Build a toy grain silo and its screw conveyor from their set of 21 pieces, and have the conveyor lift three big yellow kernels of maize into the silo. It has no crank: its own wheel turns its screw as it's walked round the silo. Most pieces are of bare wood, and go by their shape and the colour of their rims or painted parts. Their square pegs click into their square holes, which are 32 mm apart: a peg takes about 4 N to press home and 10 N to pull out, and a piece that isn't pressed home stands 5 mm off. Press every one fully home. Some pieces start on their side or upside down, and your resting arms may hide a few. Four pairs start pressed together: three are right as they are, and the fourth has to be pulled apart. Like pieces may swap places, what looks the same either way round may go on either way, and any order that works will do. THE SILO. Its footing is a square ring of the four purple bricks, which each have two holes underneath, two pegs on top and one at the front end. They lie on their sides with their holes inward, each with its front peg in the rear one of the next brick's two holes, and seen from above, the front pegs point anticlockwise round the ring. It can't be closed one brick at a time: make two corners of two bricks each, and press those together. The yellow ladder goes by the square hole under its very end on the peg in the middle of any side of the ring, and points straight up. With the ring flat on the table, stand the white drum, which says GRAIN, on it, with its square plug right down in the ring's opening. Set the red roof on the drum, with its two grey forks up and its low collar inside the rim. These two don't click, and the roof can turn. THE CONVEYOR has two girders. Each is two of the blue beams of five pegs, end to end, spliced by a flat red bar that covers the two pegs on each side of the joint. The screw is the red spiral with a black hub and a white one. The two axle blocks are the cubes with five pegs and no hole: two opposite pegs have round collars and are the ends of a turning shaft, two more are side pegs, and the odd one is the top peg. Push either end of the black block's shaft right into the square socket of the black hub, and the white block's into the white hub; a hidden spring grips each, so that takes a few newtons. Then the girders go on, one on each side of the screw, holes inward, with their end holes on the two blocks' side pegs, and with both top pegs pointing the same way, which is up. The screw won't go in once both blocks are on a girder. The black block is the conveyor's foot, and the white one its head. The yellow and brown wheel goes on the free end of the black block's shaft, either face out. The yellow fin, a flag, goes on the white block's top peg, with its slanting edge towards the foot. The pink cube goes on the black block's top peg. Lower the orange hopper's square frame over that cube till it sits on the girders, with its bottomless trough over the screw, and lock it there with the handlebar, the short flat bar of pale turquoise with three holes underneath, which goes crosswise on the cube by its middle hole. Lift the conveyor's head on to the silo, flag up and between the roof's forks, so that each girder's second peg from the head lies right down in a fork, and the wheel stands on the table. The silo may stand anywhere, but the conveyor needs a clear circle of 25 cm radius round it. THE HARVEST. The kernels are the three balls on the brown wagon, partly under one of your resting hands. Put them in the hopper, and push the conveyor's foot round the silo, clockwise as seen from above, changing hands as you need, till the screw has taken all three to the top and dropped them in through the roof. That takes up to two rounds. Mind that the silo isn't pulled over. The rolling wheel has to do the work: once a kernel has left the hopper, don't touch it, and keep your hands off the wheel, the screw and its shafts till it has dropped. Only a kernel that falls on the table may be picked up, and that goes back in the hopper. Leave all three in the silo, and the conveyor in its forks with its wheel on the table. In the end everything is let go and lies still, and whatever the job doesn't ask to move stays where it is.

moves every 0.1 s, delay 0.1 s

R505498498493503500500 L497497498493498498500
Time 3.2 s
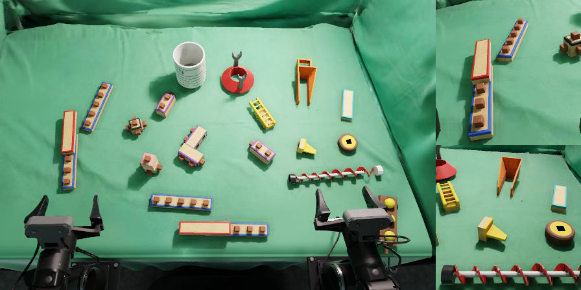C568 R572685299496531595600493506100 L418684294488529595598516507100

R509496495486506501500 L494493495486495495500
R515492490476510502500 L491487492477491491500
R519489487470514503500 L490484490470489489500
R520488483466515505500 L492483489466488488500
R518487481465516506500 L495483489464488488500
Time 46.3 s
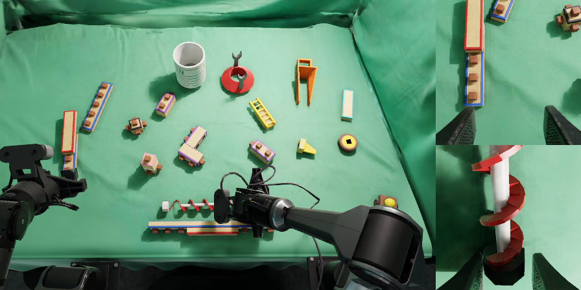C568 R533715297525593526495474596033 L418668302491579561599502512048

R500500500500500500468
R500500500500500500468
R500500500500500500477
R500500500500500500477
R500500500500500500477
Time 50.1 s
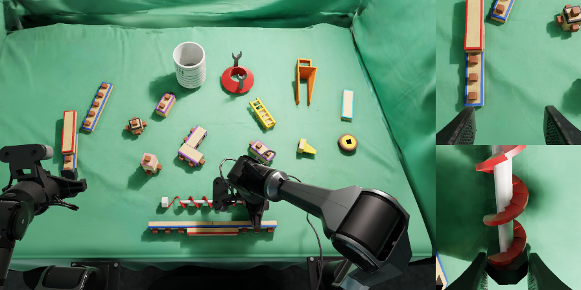C568 R533715296526596499499502600031 L418668302491579561599502512048

R500500500500500500490
R500500500500499500489
R500500500500499500494
hold
hold
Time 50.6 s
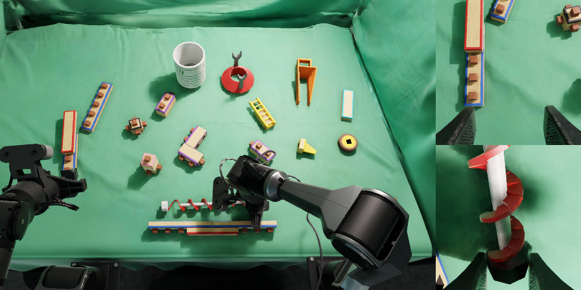C568 R533715296527596499500502600028 L418668302491579561599502512048

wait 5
R500500500500500500492
R500500500500500500492
R500500500500500500485
R500500500500500500492
R500500500500500500492
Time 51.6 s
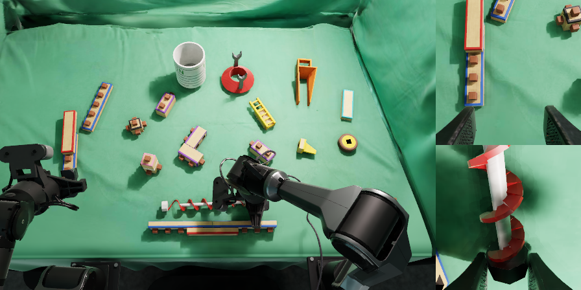C568 R533715296527596499500502600027 L418668302491579561599502512048

R500500500500500500492
hold
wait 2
R500500500497501500474
R500500500494502500490
R500500500491502500490
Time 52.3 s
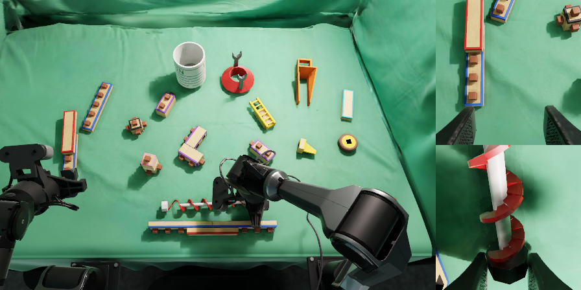C568 R533715296527596497500503600027 L418668302491579561599502512048

R500500500490503500490
R501499500490503500490
R501499500490503500490
R501499500491503500490
R501499499491502500490
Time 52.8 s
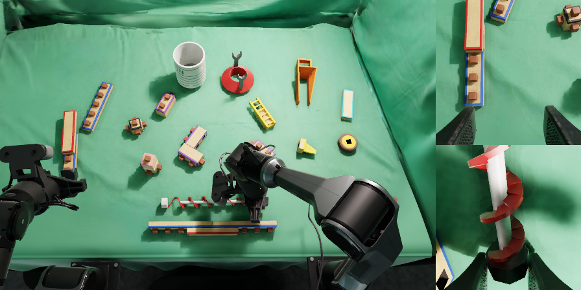C568 R533715296527595483503517599027 L418668302491579561599502512048

R501499499494502500490
R500499500496501500490
hold
hold
hold
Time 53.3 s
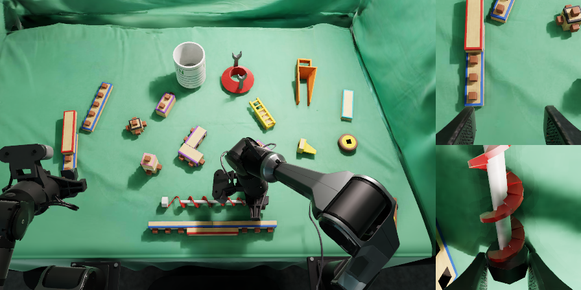C568 R533715295526594479504520598027 L418668302491579561599502512048

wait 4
R501499499
R501498499
R501498499
R501498499
R501498499
R501498499
R501498499
R501498499
R501498499
R501498499
R501498499
R501498499
R501498499
R501498499
R501498499
R501499499499500500509
hold
hold
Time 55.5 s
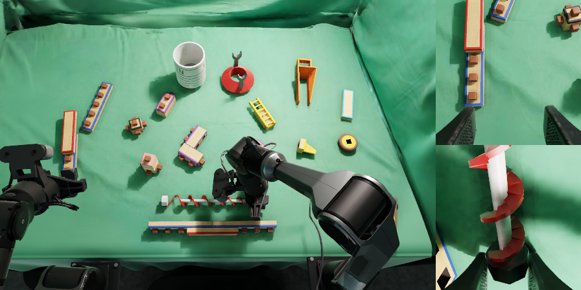C568 R533715295525594479504521598027 L418668302491579561599502512048

hold
hold
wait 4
R501500499500500499514
hold
R501500499500500499494
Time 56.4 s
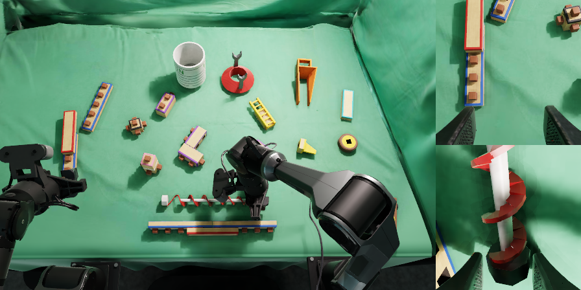C568 R533715295525594479504521598037 L418668302491579561599502512048

R501500499500500499488
R501500499500500499494
hold
hold
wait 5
R501500499499500500510
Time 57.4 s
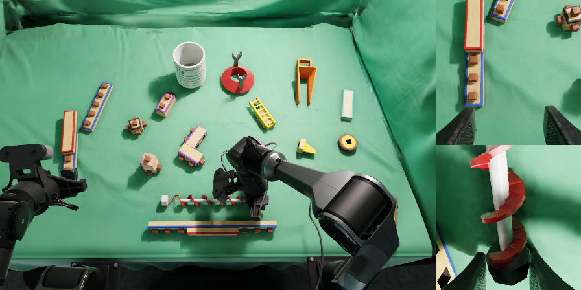C568 R533715295525594479504521598029 L418668302491579561599502512048

R501500499500500500510
R501500499500500500505
hold
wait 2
R492489506502500503500
R484481513507500507500
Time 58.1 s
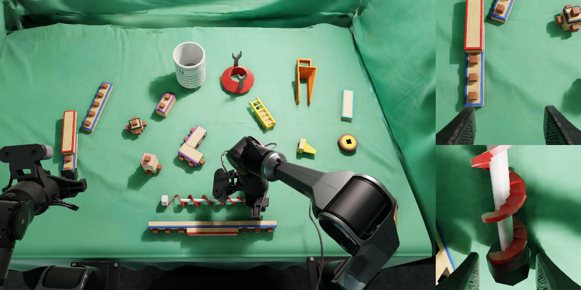C568 R533715295525594479504521598038 L418668302491579561599502512048

R485483512506500507500
R490488509504500504500
R495494504
R496496502
R496496502
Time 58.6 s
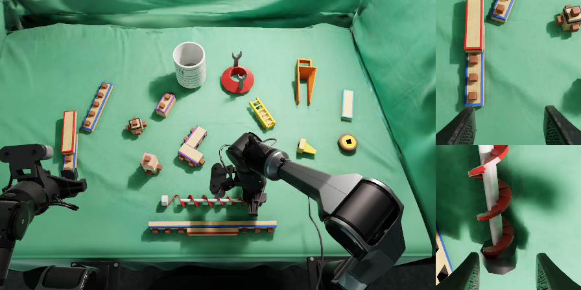C568 R530711298521596483503516599038 L418668302491579561599502512048

R496496502
R497497502
R499498501
hold
hold
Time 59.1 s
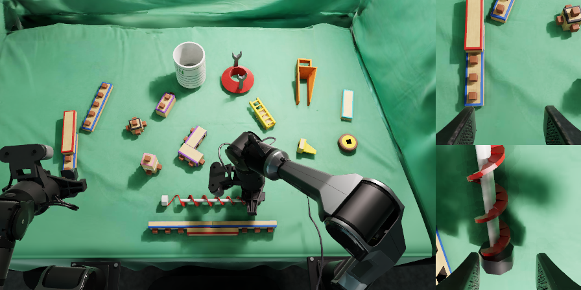C568 R529711299520597485503515599038 L418668302491579561599502512048

hold
R500493500504500505512
R499486501509500510512
R489480503514500520506
R477479509519500528500
R447487520518501535500
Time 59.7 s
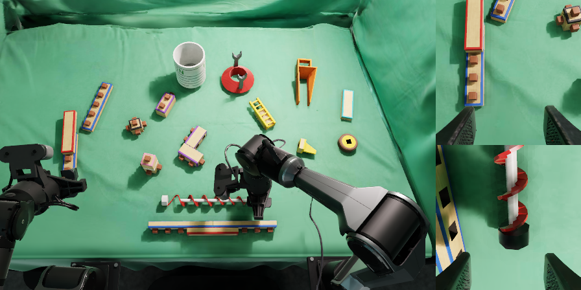C568 R530704295512599488502512599049 L418668302491579561599502512048

R423493530515501538500
R410494536512503538500
R407491540512505538500
R409487546514508537500
R412484551515511535500
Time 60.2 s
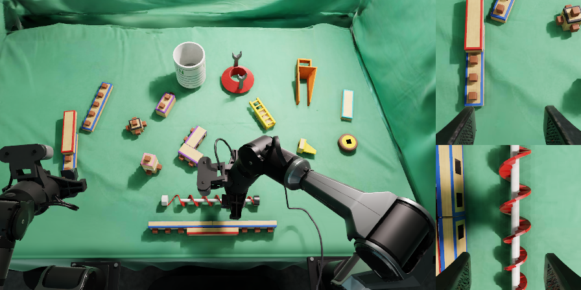C568 R503701297470595490499511599049 L418668302491579561599502512048

R418481558517515533500
R425479562517518531500
R438485562516519525500
R449492559515519519500
R465502550514516511500
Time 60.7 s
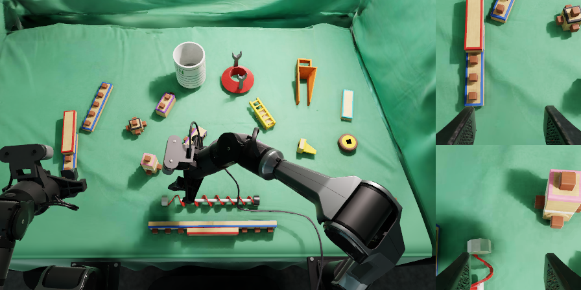C568 R469696308433574500508507599049 L418668302491579561599502512048

R477509541512513506500
R489508535511511502500
R495504532511511501500
R499500531511511501500
R500499531511510501500
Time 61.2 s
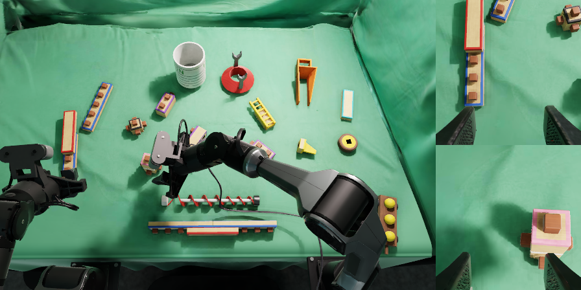C568 R463698311430571503510506599049 L418668302491579561599502512048

R501500531510510501500
R501500530510510500500
R501500528509510500500
R501499524508509500500
R502499520507507500500
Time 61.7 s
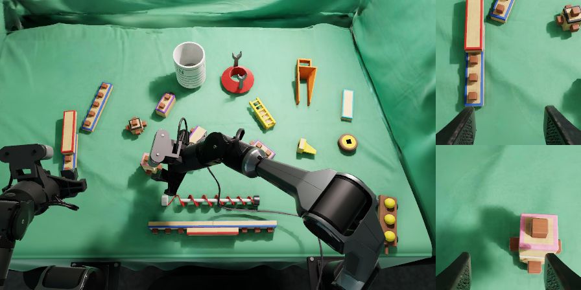C568 R462698314430571508513503599049 L418668302491579561599502512048

R502499516506506500500
R502499511504504500500
R501500506502502500500
R501500502
hold
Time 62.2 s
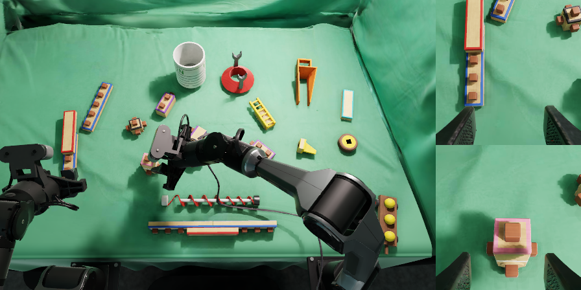C568 R462698318430570515519498598049 L418668302491579561599502512048

hold
R491511504501501500500
R482521508
R478524509
R478520507
R486509504
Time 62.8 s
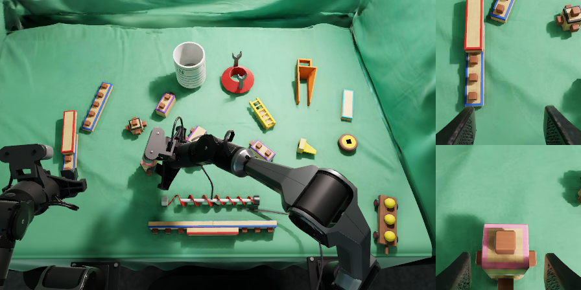C568 R458705321431571516520497598049 L418668302491579561599502512048

R492501502
R496497501
R497496501
R498497500
R498497500
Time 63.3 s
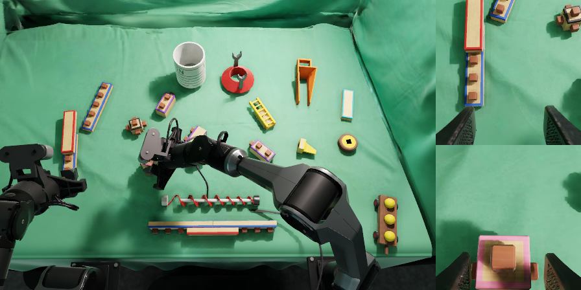C568 R456707321431570516520497598049 L418668302491579561599502512048

R498498500
R499498500
hold
hold
hold
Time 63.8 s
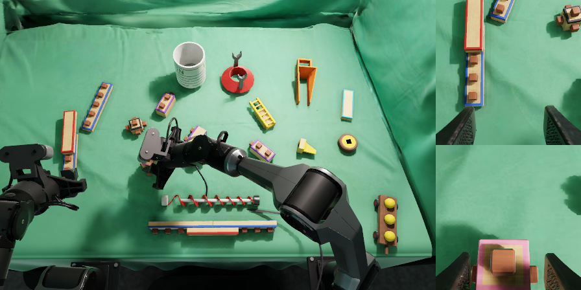C568 R455706321430570517520497598050 L418668302491579561599502512048

R500500499500500500460 L500500500500500500523
R500500500500500500460 L500500500500500500523
R500500500500500500466 L500500500500500500510
R500500500500500499470
R500500500500500499470
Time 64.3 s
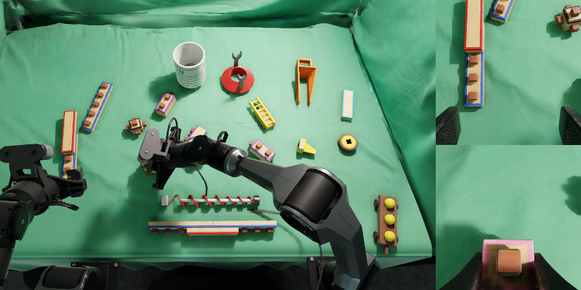C568 R455706321430570517520497598031 L418668302491579561599502512070

R500500500500500500470
R500486500 L516500506504503494500
R501471499 L531500511507506488500
R515453495 L554497515511509478500
R529440490501500500490 L571494517514510470500
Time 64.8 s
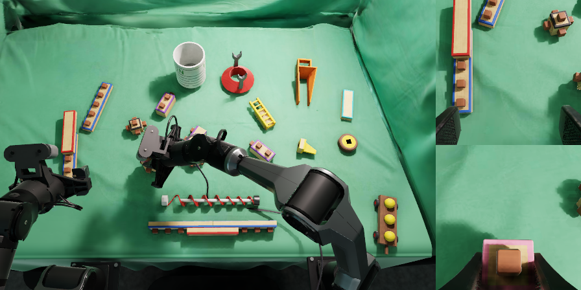C568 R455702322431570517521496598031 L424668305499576565600495507070

R542439482510498499490 L580489512513509463500
R550445478518497497490 L581484507511508460500
R548448480528495497490 L575480499508506458500
R542446484535494498490 L569478493505504457500
R534445488540493499490 L558478489501502456500
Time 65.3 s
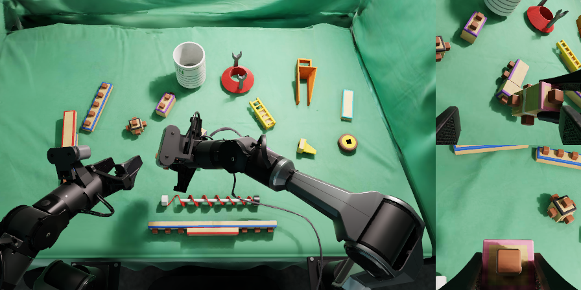C568 R473675315429564530515472595031 L458662308545549575582444488070

R529445490541493500490 L550478486498500456500
R524448492541493500490 L538481485494497457500
R520451492541493499490 L529483485491495457500
R513460492541492497490 L516490488488492459500
R508467491541491496490 L506495490486490460500
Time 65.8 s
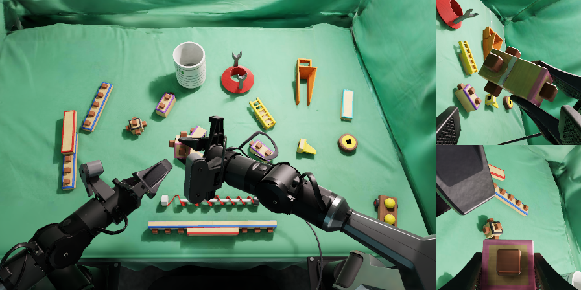C568 R482655313424542549506429570031 L474655302564520574540409490070

R498484489539489493490 L492503494484487463500
R490497488538488490490 L482509497483485465500
R483513488533487488490 L473515503485483470500
R478524489527487487490 L469517507488483475500
R480527492518490489490 L481512513493488484500
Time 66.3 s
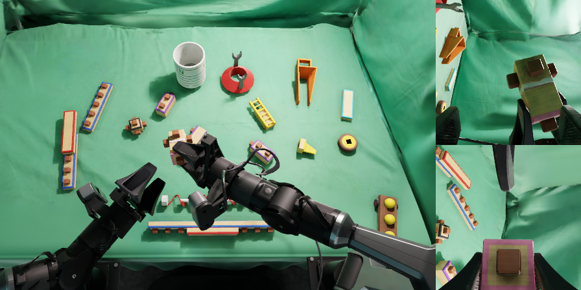C568 R479650308417524551489404526031 L469658300556504583489401512070

R483523495512493492490 L496506517496493492500
R488517497507495495490 L504502512498498497500
R491513499505496497490 L506500505
R495508499503498498490 L506499501
R497505499 L506500500
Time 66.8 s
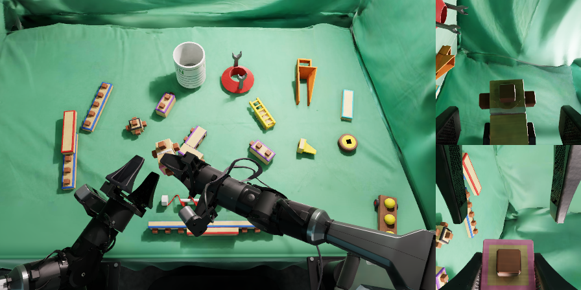C568 R473659306415525547476403510031 L465660304548502588477404514070

R499502499 L506500499
L505500499
L504500500
L502501500
L502500499
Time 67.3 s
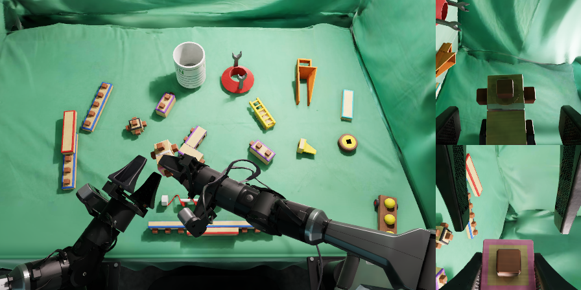C568 R472659306415525547476403509031 L467660304549502587477404515070

hold
hold
hold
hold
hold
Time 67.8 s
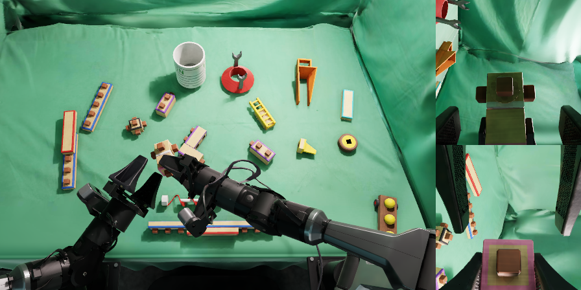C568 R472659306415525547476403509031 L467660304549502587477404515070

hold
hold
hold
L508500506500502499500
L515500512499504498500
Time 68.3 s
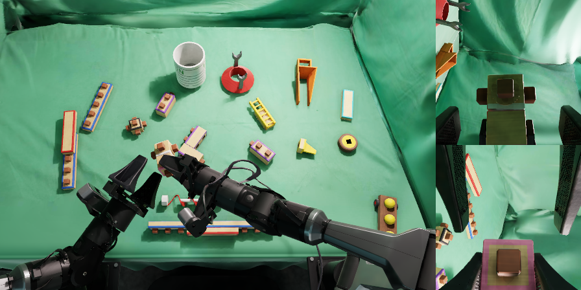C568 R472659306415525547476403509031 L467660305549503587478404515070

L519500518498504498500
L521500519499504498500
L517500516499503499500
L512499513
L506498508
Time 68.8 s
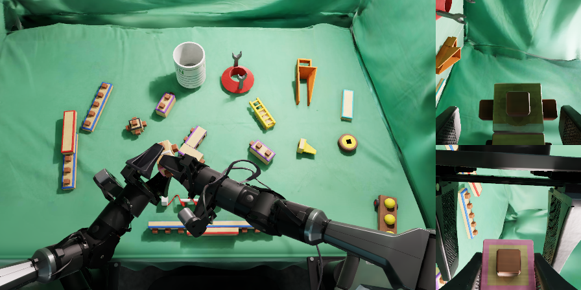C568 R472659306415525547476403509031 L474662312552505585479404518070

L502497504
L500499502
hold
hold
L499499501
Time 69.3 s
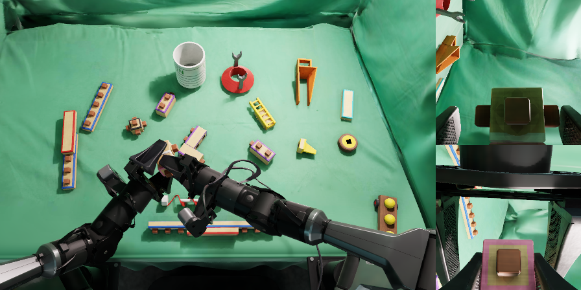C568 R472659306415525547476403509031 L475661313553505585479404519070

L499499501
hold
L499499501501500499460
L499499500501500499460
L500500500500500500460
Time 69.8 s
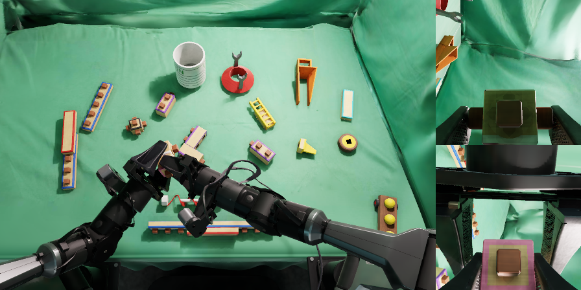C568 R472660306415525547476403509031 L475661313553504585478404518054

L500501499500500500460
L500501499500500500460
L499501500500499500460
hold
hold
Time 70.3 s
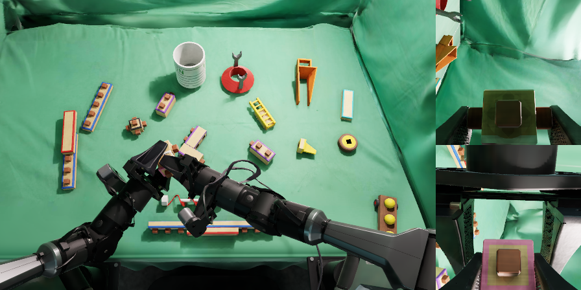C568 R472660306415525547476403509031 L475661313552504585477404518054

hold
hold
R497496493501497501490 L495503504499497500490
R494493486502495501490 L490505508498495500490
R493491482502494502490 L487506511497493500490
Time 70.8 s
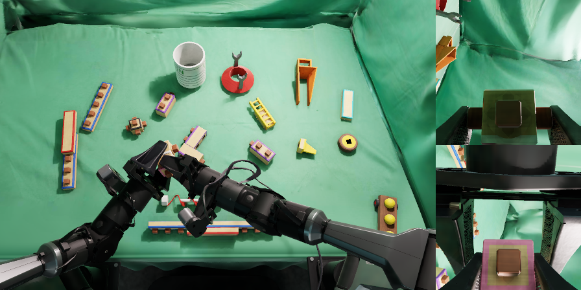C568 R472660306415525546476403509031 L475661313552503585477404517054

R491489477503493502490 L485507513496492499490
R490488475503493502490 L484508514495491499490
R489487472504492502490 L482508516495490499490
R490488472504492502490 L482507515495491498490
R491488475504492502490 L484506514495491498490
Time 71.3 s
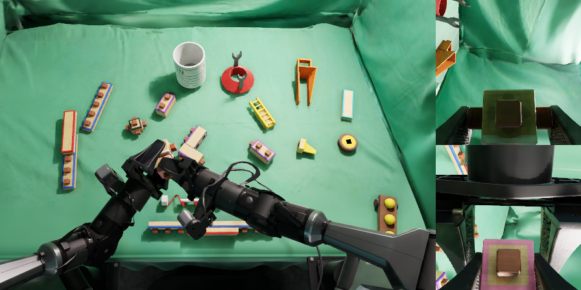C568 R471659302413524544477403508031 L472662315548505588476404518054

R505499499500502500490 L505500504500503500490
R516508513497509498490 L517495500504511501490
R515509512497508498490 L516494499504511500490
R510508507498505498490 L512493499503507499490
R506506503499502498490 L506494500502503499490
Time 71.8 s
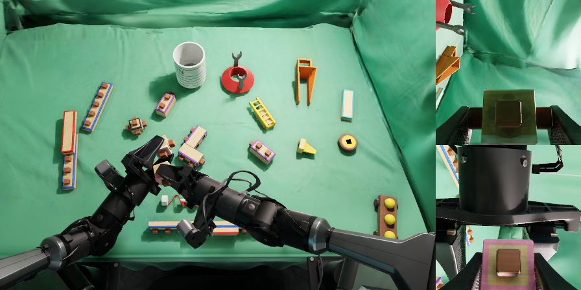C568 R472657301414523545478403508031 L473664317551505586478404519054

R505504502 L503494502
R504504501 L502494502
R504504501 L502494502
R503504501 L501495501
R503503501 L500497501
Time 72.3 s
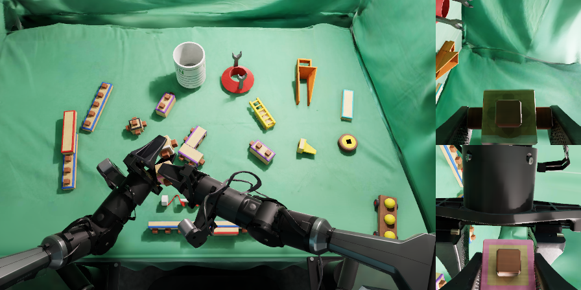C568 R472658301414524546477403508031 L474663317552504585478404518054

R502502501
hold
hold
hold
hold
